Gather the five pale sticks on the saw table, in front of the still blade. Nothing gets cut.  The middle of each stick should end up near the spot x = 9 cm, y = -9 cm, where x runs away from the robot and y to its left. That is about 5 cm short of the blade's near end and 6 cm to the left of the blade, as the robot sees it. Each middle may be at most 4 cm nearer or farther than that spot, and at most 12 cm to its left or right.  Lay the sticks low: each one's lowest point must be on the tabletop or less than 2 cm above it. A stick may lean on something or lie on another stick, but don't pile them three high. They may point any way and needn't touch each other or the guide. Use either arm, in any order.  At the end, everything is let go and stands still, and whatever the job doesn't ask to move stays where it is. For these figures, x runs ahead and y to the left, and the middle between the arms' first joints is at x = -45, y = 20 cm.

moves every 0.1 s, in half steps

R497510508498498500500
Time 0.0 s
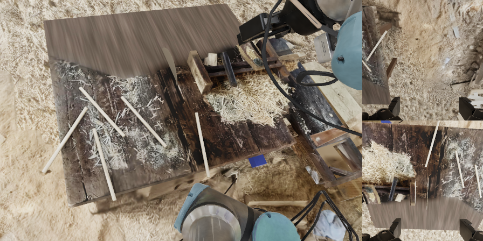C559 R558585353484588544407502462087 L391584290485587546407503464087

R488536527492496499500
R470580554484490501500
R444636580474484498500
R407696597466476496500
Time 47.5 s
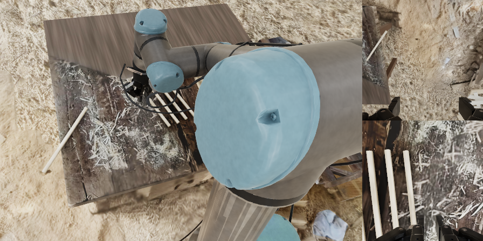C559 R505682375500600500414500450021 L391584290485587546407503464087

R391502450500546500500
R382502443498550500500
R376502435498552500500
R373502428498554500500
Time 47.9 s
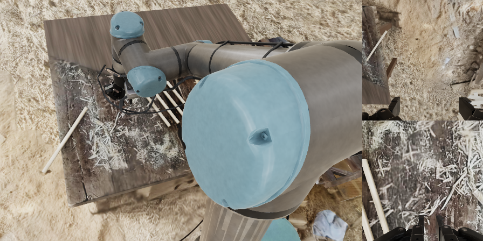C559 R490682368500600500405500470021 L391584290485587546407503464087

R371504420500556500500
R372504414500556500500
R374504411500556500500
R379504407500554500500
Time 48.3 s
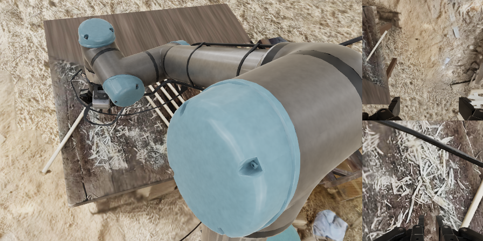C559 R474682358499600500400499493021 L391584290485587546407503464087

R384502407498554498500
R390502408498550498500
R400502410498548498500
R412504415500544500500
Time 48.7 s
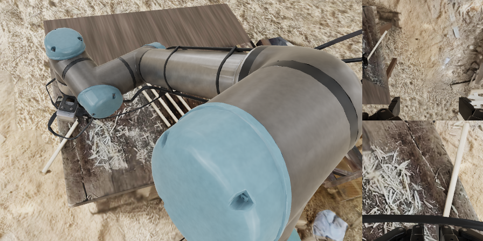C559 R461682347500600500401500515021 L391584290485587546407503464087

R424504422500538500500
R435504431500532500500
R448504444500526500500
R463502459500518500500
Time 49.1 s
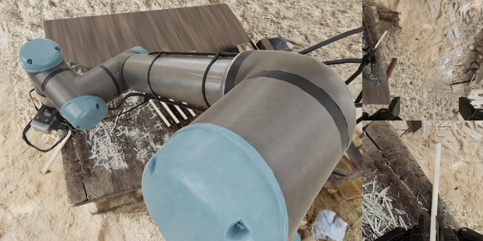C559 R453682339500600500404500529021 L391584290485587546407503464087

R476504472500512500500
R487502483500506500500
R493504491
R496502496
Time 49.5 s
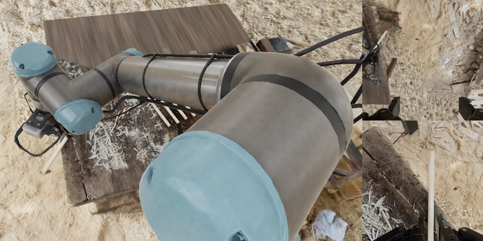C559 R451682336500600500405500532021 L391584290485587546407503464087

R496502498
hold
hold
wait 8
R500512500500502500516
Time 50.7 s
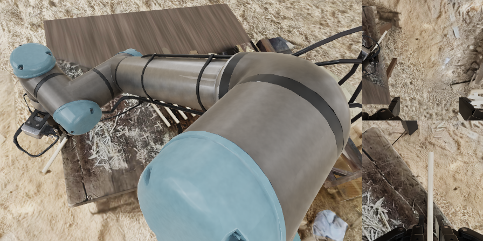C559 R450682336500600500405500532021 L391584290485587546407503464087

R498524500500504500516
R496530500500504500516
R496536500500504498516
R496538500500502498508
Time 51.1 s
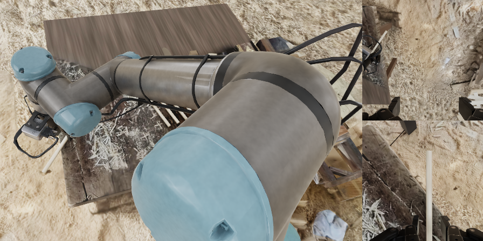C559 R450685336500600500406500534037 L391584290485587546407503464087

R498530500
R500526500
R500524500
R502518500
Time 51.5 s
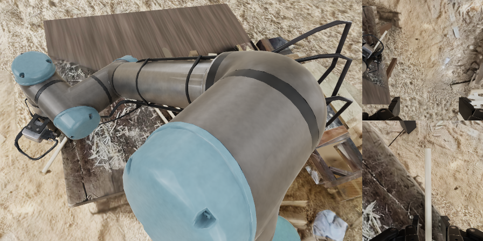C559 R449689336500600500406500534037 L391584290485587546407503464087

R502516498
R502512498500500500463
R502508498500500500463
R502506498500500500463
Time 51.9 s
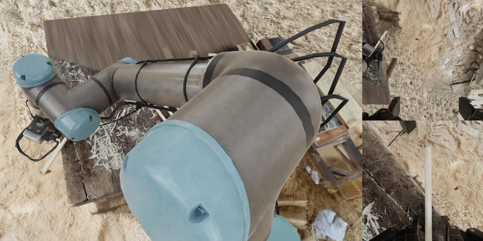C559 R449690336500600500406500534032 L391584290485587546407503464087

R502504498
R502502498500500500472
R502502500500500500486
R502492500498500500489
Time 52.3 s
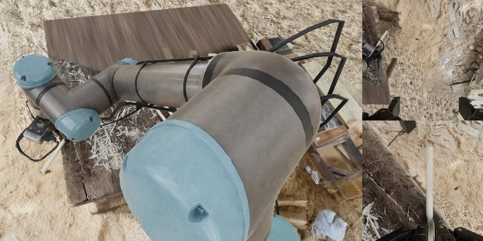C559 R449690336500600500406500534011 L391584290485587546407503464087

R502480500498500500489
R502466498498500500489
R502452500
R498448502
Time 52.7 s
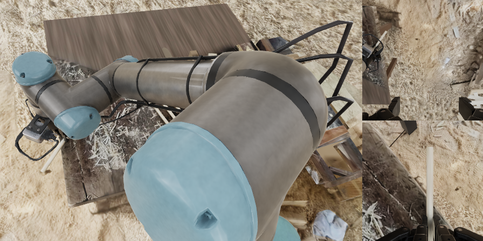C559 R450688336500600499406501534011 L391584290485587546407503464087

R498452504
R498462504
R500472504
R500480502
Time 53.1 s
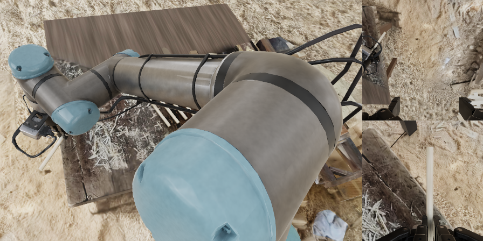C559 R450683336500600499406501534011 L391584290485587546407503464087

R500486502
R500490502
R498492502
R498492504
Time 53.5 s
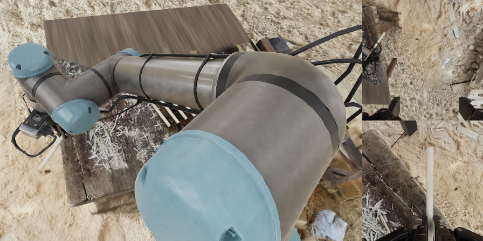C559 R450683336500600499406501534011 L391584290485587546407503464087

R498494504
R500494502
R500496502
R500496502
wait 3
R502498504
R509498511500494500490
R518500521500488500490
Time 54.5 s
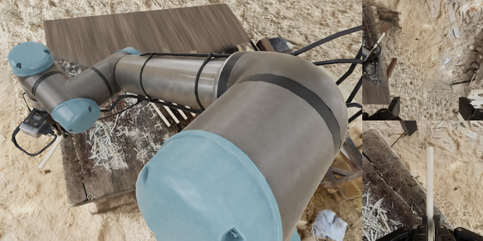C559 R450682337500600499406500533011 L391584290485587546407503464087

R532500534500480500490
R547502548500474500490
R562504559500466500490
R575504570500460500490
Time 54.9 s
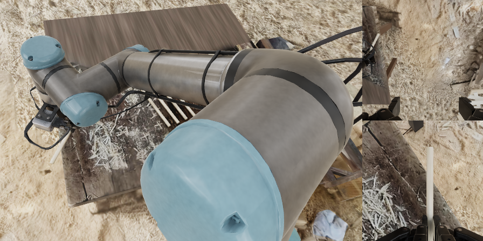C559 R455682342500600499403500524011 L391584290485587546407503464087

R589504577500452500490
R600506584500448500490
R608506586500444500490
R616506587502440500490
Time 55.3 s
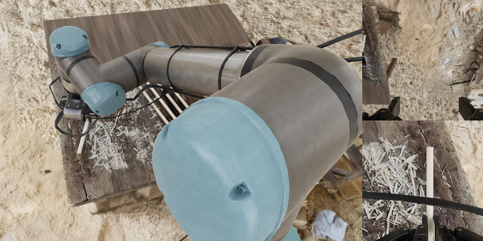C559 R464682351500600499400500506011 L391584290485587546407503464087

R622506585502438500490
R624506581500438500490
R627506576500438500490
R625506569500440500490
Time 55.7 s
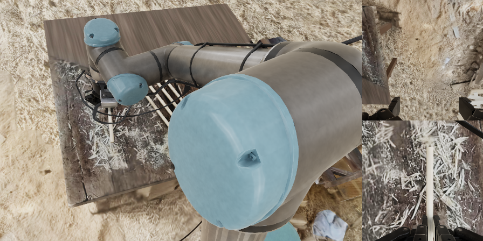C559 R481683362500600500403500477011 L391584290485587546407503464087

R622506563500442500490
R616506555500446500490
R607506548500450500490
R595506539500454500490
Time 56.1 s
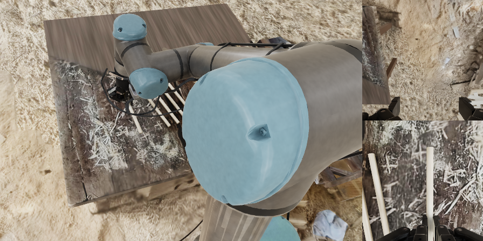C559 R495683369500600500411500455011 L391584290485587546407503464087

R582506532500462500490
R566504525500468500490
R549504518500478500490
R531504510500486500490
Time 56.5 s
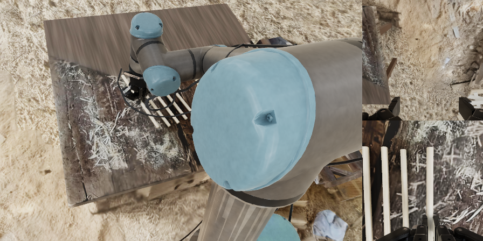C559 R502684373500600500417499444011 L391584290485587546407503464087

R518502505500492500490
R510502501
R504502500
hold
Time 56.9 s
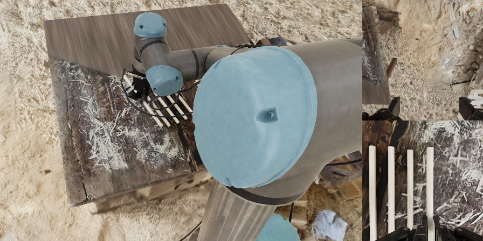C559 R505684373500600500419499441011 L391584290485587546407503464087

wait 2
R500512498
R500522498
R500532498
R502534498
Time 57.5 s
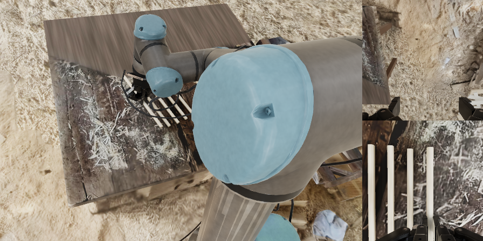C559 R505686373500600500419500441011 L391584290485587546407503464087

R500532498
R500528498
R500522498
R500518498
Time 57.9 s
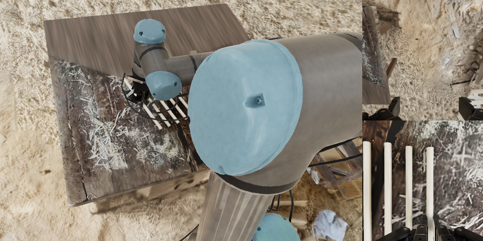C559 R505689373500600500419500441011 L391584290485587546407503464087

R500512498500500498514
R500510498500500500510
R500506498500500498510
R500506498500500500510
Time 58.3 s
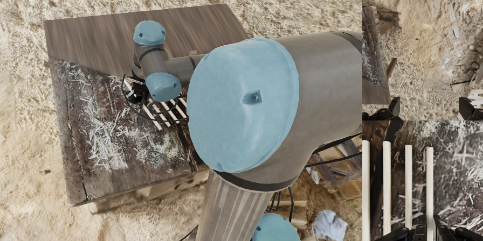C559 R505690374500600500419500441018 L391584290485587546407503464087

R500496498500500500508
R502486498
R500472498
R500460498
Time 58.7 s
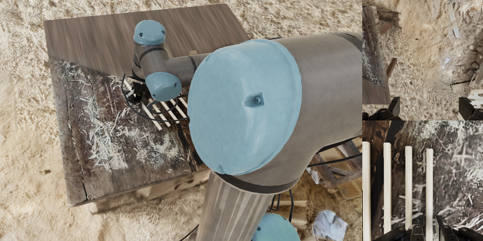C559 R505689373500600500419500441021 L391584290485587546407503464087

R500458500
R500460502
R500468500
R500476500
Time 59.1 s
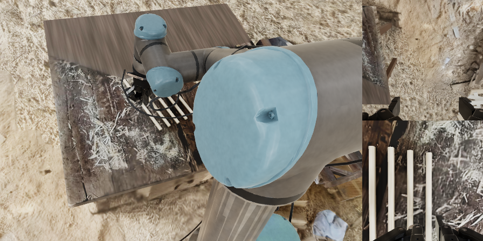C559 R505684373500600500419500441021 L391584290485587546407503464087

R500486500
R500490502
R500494502
hold
